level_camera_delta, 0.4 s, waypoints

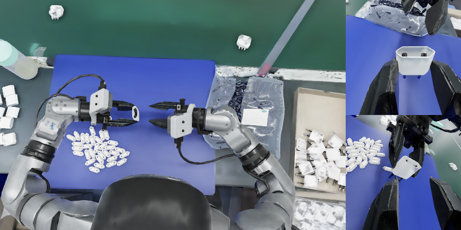R -49 592 138, -96 25 14, 0 -49 87, 33. L -103 617 142, 94 33 1, 7 -14 -99, 33. Camera 725, 0 97 22, 100 0 0

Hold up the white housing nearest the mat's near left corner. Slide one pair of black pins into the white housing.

R494506488583496507501 L502484495446490492467
